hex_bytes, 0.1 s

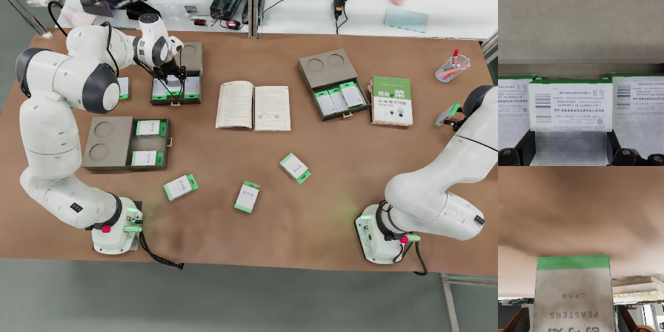R 896 1016 623, -70 45 55, -62 0 -78, 83. L -352 1021 801, -1 100 -1, 100 1 3, 66. Camera 1073, 0 94 35, 100 0 0

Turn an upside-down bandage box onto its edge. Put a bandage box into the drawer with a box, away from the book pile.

80080080080280D8000058018008358008008003F7
